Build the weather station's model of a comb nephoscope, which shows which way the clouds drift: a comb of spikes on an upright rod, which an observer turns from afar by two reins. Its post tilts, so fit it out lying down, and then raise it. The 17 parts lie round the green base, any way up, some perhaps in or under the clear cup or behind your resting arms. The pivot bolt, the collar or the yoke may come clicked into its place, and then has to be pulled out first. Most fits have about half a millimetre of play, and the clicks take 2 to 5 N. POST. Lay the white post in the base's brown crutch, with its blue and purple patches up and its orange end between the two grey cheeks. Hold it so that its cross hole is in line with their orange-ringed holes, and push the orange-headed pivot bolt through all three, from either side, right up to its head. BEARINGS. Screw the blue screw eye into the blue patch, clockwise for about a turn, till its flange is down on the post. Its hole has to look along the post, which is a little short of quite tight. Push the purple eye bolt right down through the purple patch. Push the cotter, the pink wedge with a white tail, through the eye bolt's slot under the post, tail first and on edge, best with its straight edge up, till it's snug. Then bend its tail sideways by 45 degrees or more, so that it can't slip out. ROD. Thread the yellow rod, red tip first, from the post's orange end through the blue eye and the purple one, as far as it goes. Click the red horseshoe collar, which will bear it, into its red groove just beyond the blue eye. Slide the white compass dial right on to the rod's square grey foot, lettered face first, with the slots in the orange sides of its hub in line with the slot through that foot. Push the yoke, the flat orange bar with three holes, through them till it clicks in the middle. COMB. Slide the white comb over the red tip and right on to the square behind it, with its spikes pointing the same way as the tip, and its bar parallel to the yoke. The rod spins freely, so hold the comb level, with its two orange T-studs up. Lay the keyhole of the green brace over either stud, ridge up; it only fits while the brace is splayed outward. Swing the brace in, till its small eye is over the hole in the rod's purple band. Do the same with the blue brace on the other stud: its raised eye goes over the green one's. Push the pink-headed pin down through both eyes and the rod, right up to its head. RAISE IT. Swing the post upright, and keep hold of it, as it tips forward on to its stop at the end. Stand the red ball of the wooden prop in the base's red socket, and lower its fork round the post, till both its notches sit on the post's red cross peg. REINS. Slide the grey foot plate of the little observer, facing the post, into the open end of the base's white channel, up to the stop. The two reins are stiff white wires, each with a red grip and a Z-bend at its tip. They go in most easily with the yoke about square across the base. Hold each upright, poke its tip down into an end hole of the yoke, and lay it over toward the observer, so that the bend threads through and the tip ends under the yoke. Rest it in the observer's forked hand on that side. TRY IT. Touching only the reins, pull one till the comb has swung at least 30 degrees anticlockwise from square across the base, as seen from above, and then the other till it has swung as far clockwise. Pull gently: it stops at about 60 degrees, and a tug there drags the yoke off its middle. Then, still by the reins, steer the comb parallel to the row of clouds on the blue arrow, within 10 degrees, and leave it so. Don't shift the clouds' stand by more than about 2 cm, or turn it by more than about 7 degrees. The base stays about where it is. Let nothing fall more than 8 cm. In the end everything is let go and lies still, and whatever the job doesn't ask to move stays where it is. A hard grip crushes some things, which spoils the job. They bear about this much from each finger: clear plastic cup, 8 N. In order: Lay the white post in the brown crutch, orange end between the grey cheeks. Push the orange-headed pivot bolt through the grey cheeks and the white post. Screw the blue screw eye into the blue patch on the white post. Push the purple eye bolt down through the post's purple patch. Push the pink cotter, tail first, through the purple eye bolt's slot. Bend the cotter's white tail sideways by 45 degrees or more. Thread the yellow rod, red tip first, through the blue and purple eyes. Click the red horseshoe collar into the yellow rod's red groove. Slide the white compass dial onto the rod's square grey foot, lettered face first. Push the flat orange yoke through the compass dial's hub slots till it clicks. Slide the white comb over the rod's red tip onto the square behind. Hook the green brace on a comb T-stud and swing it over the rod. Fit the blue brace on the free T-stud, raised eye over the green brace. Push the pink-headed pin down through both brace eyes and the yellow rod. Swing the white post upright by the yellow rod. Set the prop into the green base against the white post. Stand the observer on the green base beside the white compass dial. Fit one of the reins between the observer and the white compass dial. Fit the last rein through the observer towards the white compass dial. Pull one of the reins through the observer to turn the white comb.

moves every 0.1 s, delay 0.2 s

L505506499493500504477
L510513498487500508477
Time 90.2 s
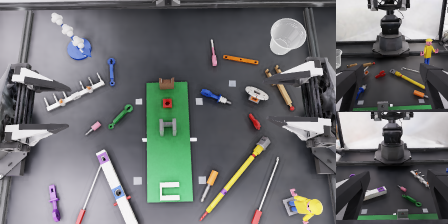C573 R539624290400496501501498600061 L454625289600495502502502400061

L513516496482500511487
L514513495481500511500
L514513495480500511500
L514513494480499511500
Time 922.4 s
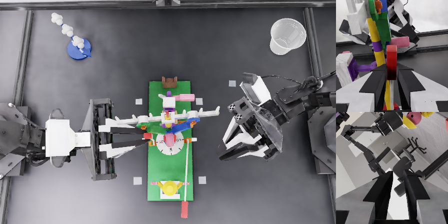C573 R522645269420535452555576465011 L488641280600497508508515401009

L498505504
L498505504
L499504503
L499503502
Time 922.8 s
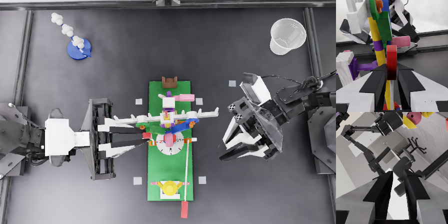C573 R522645269420535452555576465011 L487642280600497508508514401009

L500503502
L500503501
L500503500
L500503500
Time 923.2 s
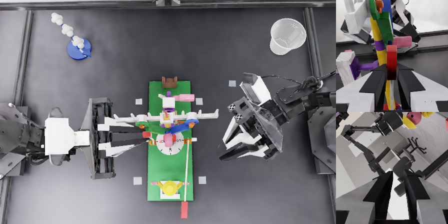C573 R522645269420535452555576465011 L487642280600497508509514401009

hold
L500502500
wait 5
L500503493505501502492
L500504487511502503492
L501506479515502503492
L502507475515502502492
L502509474515501502492
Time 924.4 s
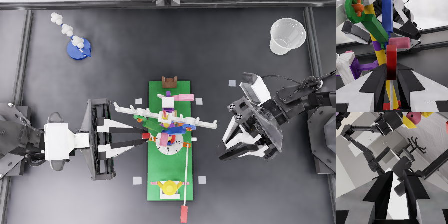C573 R522645269420535452555576465011 L487642279600497508509523403009

L502510475515500502492
L502512476514500502492
L502512477514500502492
L502513479514499502492
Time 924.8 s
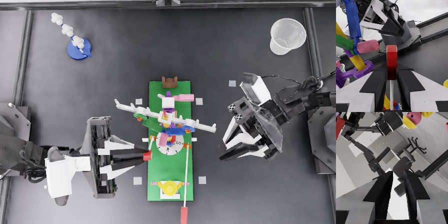C573 R522645269420535452555576465011 L487645271600497506507544411009

L502513479513499501492
L502513480513499501492
L502513481512499501492
L502513482512499501492
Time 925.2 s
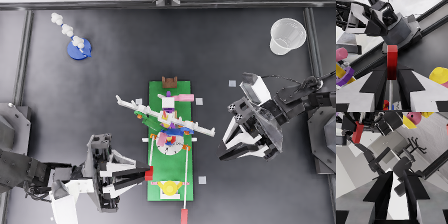C573 R522645269420535452555576465011 L488649265600498506506563422009

L502512482512499500491
L501512482512499500491
L502513482513499500491
L502514482513500500491
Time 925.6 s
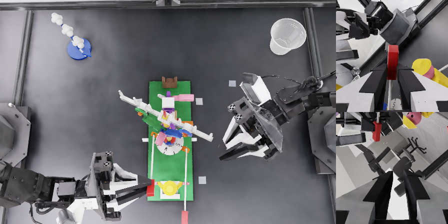C573 R522645269420535452555576465011 L488655259600499506504578437010

L502515482514500499491
L502513483513500499491
L502511485511500498491
L502507487508500498491
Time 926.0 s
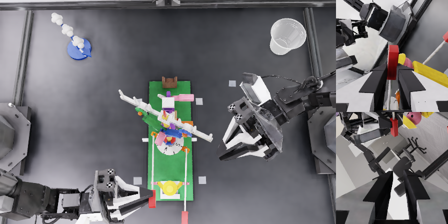C573 R522645269420535452555576465011 L488663255600500506502590456010

L501501490503500498491
L501499491502501498491
L501498491502501497491
L501499490502501497491
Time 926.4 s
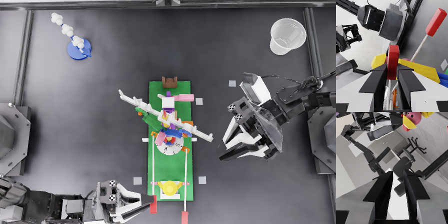C573 R522645269420535452555576465011 L488668253600501507501595468010

L502499490502501497491
L502499490502501497491
L502498489502501497491
L501496490
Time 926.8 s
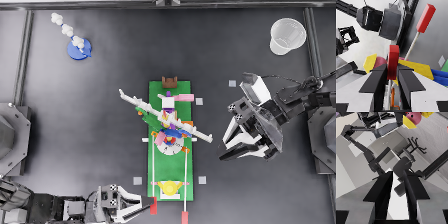C573 R522645269420535452555576465011 L488671252600501507501597475010

L501492491498501497491
L502491492497501497491
L502488491497501496491
L502488491497502496491
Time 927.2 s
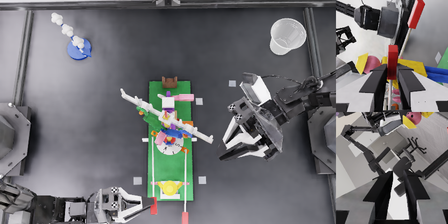C573 R522645269420535452555576465011 L488673252600502508500598479010

L502487490497502496491
L502488491498502496491
L501490494498501497492
L501492497
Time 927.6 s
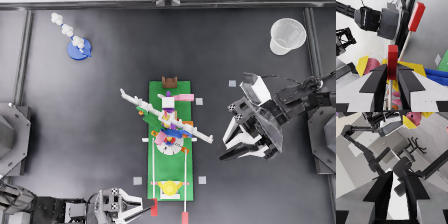C573 R522645269420535452555576465011 L489672251600501507501598478009

L500494499
L500497500
hold
hold
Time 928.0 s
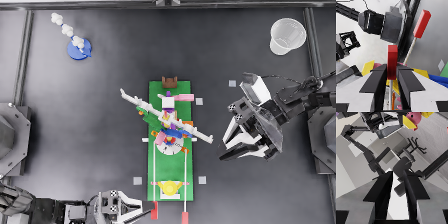C573 R522645269420535452555576465011 L489670250600499506502597477009

hold
L500493507495500500492
L499486514489499500492
L499484520486498501492
L499486525486498502492
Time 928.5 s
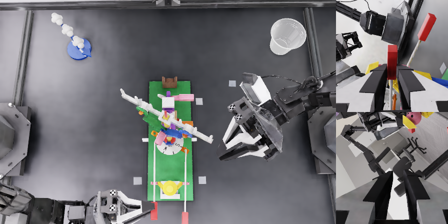C573 R522645269420535452555576465011 L489668250600498506504596472009

L499487525486498502492
L499487523486499501492
L498487521485499501492
L498487520485500501492
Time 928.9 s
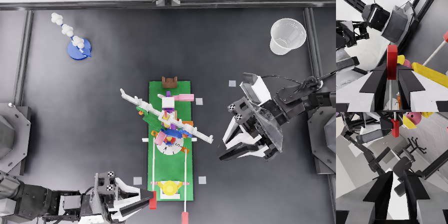C573 R522645269420535452555576465011 L489661255600499507504588453009

L499488520485500501492
L499488520485500502492
L498490521485500502492
L498492522485500502492
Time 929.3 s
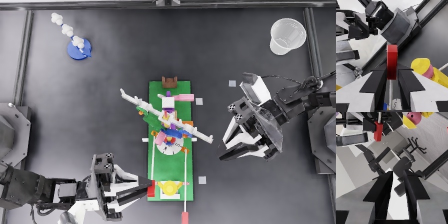C573 R522645269420535452555576465011 L488654260600499507505576435009

L499494523485499502492
L499495524486499502492
L499494524486499501492
L499495525486500501492
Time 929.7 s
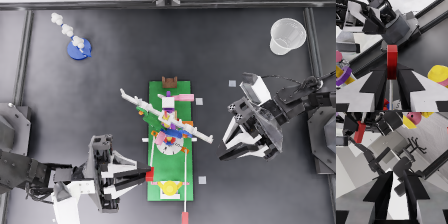C573 R522645269420535452555576465011 L488649266600500506505559420009

L498497525486500502492
L498499525486500502492
L499501526486500502492
L499503526486500502492
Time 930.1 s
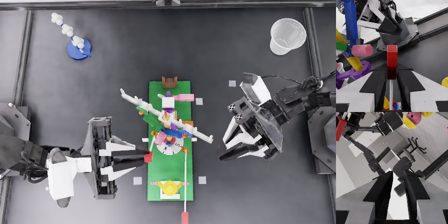C573 R522645269420535452555576465011 L488644273600500506505541409009

L499506519492499503492
L499506516494499503492
L499506515493500502492
L499506518493499502492
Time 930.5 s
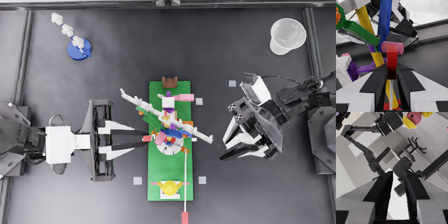C573 R522645269420535452555576465011 L487642279600500505505524403009

L500508516496499503492
L500502510498499503492
L500495507498499503492
L500497506
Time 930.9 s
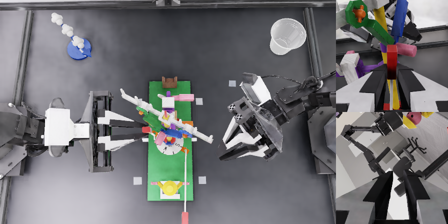C573 R522645269420535452555576465011 L487641283600501505505514401009

L502500506
L503504506
L503505505
L503504505
